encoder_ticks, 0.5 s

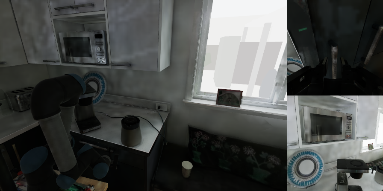R joints -266 -68 149 -129 -34 -36, 351 -173 123, 80 44 -41, -46 -1 -89, 26. Camera -304 -721 868, 87 35 -35, 37 -93 -1
-978,1276,3748,581,1659,1642,26

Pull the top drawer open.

-965,1297,3752,549,1671,1655,26
